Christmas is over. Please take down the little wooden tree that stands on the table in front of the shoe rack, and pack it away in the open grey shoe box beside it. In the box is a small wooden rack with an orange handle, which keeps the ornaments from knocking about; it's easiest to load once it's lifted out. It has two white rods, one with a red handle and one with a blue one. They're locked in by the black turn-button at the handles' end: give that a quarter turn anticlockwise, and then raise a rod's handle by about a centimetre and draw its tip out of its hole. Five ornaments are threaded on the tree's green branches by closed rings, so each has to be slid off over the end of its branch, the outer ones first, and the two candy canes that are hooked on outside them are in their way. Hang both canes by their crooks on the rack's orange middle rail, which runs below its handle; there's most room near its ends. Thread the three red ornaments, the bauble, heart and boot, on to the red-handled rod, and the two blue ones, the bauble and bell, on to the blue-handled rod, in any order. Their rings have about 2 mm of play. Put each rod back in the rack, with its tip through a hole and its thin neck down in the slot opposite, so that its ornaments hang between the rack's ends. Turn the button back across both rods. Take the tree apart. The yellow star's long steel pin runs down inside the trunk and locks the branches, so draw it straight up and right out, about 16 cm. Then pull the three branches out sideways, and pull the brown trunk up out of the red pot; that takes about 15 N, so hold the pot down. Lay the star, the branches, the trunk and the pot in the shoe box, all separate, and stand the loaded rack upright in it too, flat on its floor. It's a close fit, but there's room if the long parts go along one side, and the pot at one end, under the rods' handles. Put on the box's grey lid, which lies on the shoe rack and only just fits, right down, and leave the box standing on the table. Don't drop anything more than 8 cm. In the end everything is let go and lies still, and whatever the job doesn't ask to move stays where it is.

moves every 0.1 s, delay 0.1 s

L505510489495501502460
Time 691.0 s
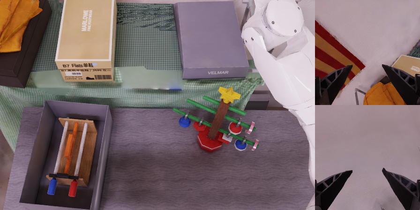C564 R568618413525480595593532482088e590664291 L412633410525521595570564467088e388612269

L510519478491503504460
L512520473490504505460
L506510483494502503474
R499504491497496498460 L507510483494502502487
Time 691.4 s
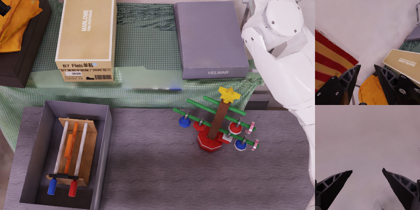C564 R568618413525480595593532482088e591664290 L416641402526534590564564457034e386612265

R498509483495492495460 L509518477491503504500
R500509478495491494470 L512522473489503505500
R501506486497495496489 L508511483494502503500
R501505486497495496500 L508510483494502503500
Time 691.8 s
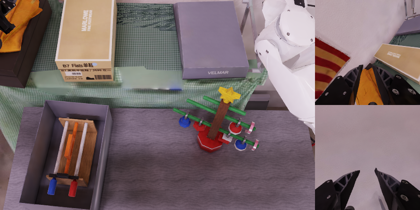C564 R567622407514485598596526490045e598664284 L419648393527546584559562447031e385612262

R498509482494492495500 L509518477491503504500
R500509477494492494500 L513521473489504505500
R501504485497495496500 L507511484494502503500
R500506486497495496500 L508511484494502503500
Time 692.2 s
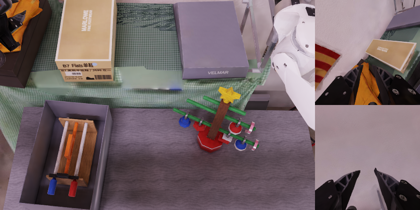C564 R566625400503492600598519498045e604662276 L422656385527558577553558438031e385611259

R498510482495493495500 L509518477491502504500
R499510478494491494500 L513522473489503505500
R501505486496495496500 L508511484494503503500
R502505486496495496500 L508511484493503504500
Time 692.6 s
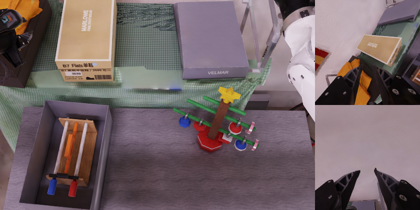C564 R565628394493499600599513507045e610659268 L425663376525568569548553430031e385610257

R498509482495492495500 L509518477491503505500
R500509478495492494500 L512522473489504506500
R500507486496495496500 L508513483493502503500
R500507486496495496500 L507512484493502504500
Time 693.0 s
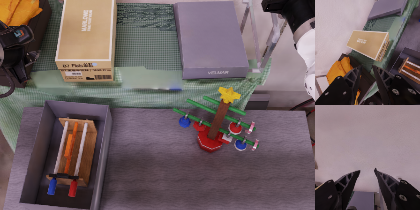C564 R564631387483507598598508516045e614654261 L429670368523578559542546422031e386607257

R499509482495492495500 L509518477491503505500
R500510478494492493500 L512522472489503505500
R501506487496496496500 L507513483493502503500
R500506486496495496500 L508514483493502504500
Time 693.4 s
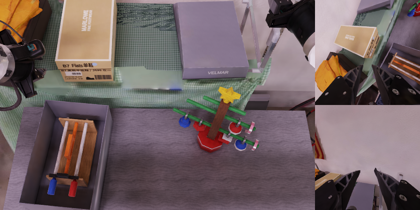C564 R563635380475515596597503525045e617648253 L432676359520585548537539416031e388604258

R498510481495492495500 L510521477490503505500
R500510478494491494500 L513525471488504505500
R501507487496495496500 L507515482493502503500
R501506487497496496500 L507515482493502504500
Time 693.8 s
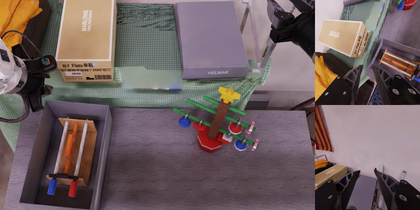C564 R562638374466523591594500535045e618642247 L435684351516591537531531410031e391601260

R498510481495492495500 L509520476490503505500
R499512478493491494500 L513524471488504505500
R502507488496496496500 L508515482492502503500
R502506488497496496500 L507515482492503504500
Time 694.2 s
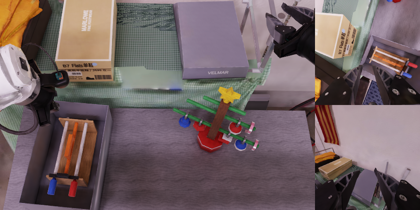C564 R561641367459531586590497544045e619637242 L438691342512596525527521406031e394598264

R499509481495492494500 L509520477490503505500
R500512478493491493500 L512525471488504506500
R501507488496496496500 L507516481492502504500
R502505488497496496500 L507515481492502503500
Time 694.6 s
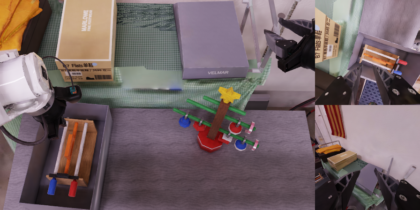C564 R560645360453540578585495553045e619633238 L441698333506599513522511403031e398596269

R500508481495492495500 L510519476490503504500
R500510478494491494500 L512524470488504506500e522491524
R502505489497496497500 L507516481492503504500e519491516
R501507484495494495500 L501506493497484502500
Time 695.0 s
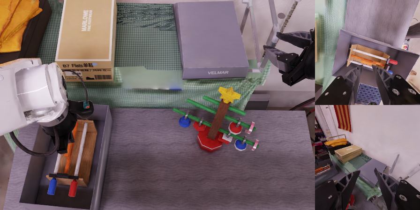C564 R559648353448548570578494562045e618630235 L444705325500600501518501402031e402595274

R499513473492489492500 L499501499499464500500
R500514469491487491500 L501501499500458499500e497504501
R500515468491487492500 L502501499500458499500e513488502
R500513471492489492500 L497500500500459502500
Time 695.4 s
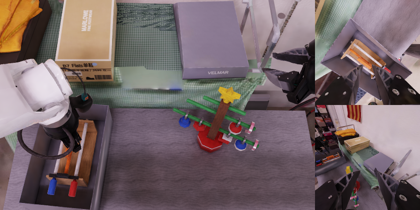C564 R557654340442562553565495576045e618629234 L445705324502600500566499425031e404594276

R501512476493491493500 L496499501500463502500
R499509480494492495500 L495499501500469502500e536473502
R500505489497495497500 L495498502500485502500e529480502
R500504492498496497500e498490498 L496498501500490503500
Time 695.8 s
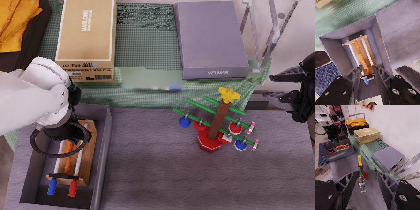C564 R557658332442571541555497583045e618627233 L444705324501600500590499457031e413587276

R500505490497496497500e498488497 L499499501500487501500
R501505490497497497500 L498499501501487501500
R500504492498497498500 L498499501501490501500
R499504492498497498500 L499499500500492501500
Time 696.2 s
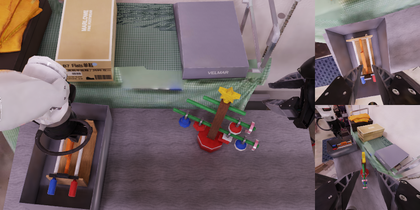C564 R557660329443574535551499586045e617624233 L445705324500600500596500474031e419584276

R499504493498497498500 L499500500500491500500
R500504493498497498500 L499499501500491500500e515493501
R500503493498497498500e498490499 L499499501500492501500e516493501
R500502496e497490498 L498499502501495501500
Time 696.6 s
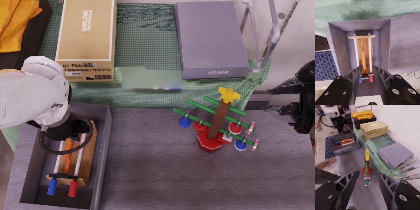C564 R557661326443576531548500588045e617623233 L445705324501600500599499486031e422582276

R500501498 L498499501
hold
hold
hold
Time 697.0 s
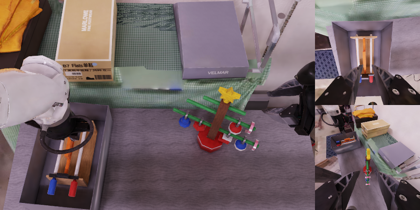C564 R557661325443576530547500588045e617623235 L444705324500600500599500487031e424582277

hold
R490508506500499500500 L497511501
R481517512500498499500 L493523502500500501500
R475521514499497500500 L492529500
R475519514499497501500e495481522 L493528500498499501500
R479521511e492469516 L496525499
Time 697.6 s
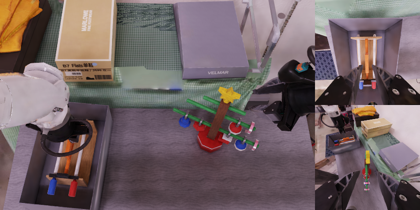C564 R548667331442576529544500590045e617625242 L442714326499600501599501488031e423586282

R485525508 L499523498
R486523505 L500513498499500500469
R485522504 L500505499500501500469
R486520504 L500501501500501500483e493504499
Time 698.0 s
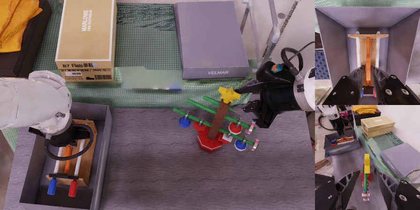C564 R542676335443577529545500590045e615617248 L441719325499600500599501488010e423589286

R486519504 L501501500500500500492e492504499
R488517504 L501491500500500500492
R489516503 L500481500500500500492
R494509501500499500460 L500469501
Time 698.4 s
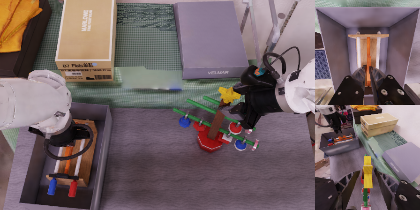C564 R537683337443577528544500590045e613614253 L441716325499600499599501488010e421588284

R498503500500499500460 L499463502
R500500500500500500469 L499468503
R501500500500500500479 L499468503
R501500500500500500479 L499465501
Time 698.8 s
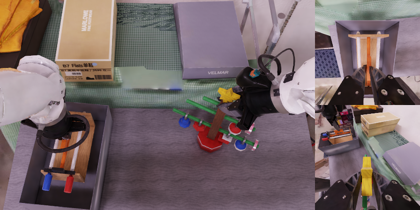C564 R537684337443577528544500590022e613613255 L441704324499600499599501488010e421582275

R501500500500500500479 L499467503
R500495500 L503469505501503501492
R500491500 L508468505501506500492e519486485
R502488501 L520479510502512500492e522490496
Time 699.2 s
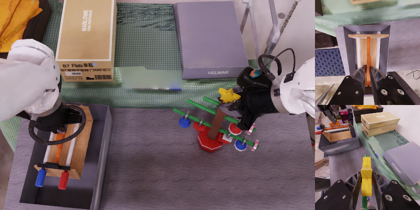C564 R537683336443578527544501590022e613613255 L444691325501600499599499485010e424578270

R502486504501498501490 L525491512501517502492
R507489507502495501490 L533499510499520501492
R511492509502494501490 L534501511499520500492
R514495509501494501490 L534501511500520500492e515504517
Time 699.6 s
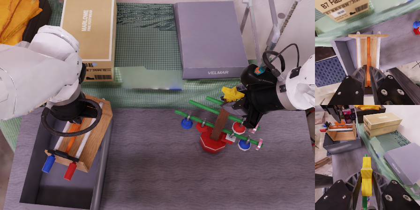C564 R540681337441577523538501592022e612612255 L455689329499600500591501460010e429577272

R513497507501493500490 L534501510500520500492e519503517
R513496508502493500490 L533501510500520501492
R513496508501493501490 L534501511499519501492
R513496508501494501490 L535501511499519500492
